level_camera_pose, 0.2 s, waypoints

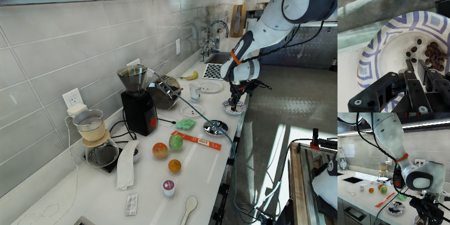R 353 573 888, 0 100 0, -68 0 -73, 14. Camera 593, -4 54 84, 100 7 0
R588643472500600500432500427014

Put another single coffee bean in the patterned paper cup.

R589645472500600500432500427014
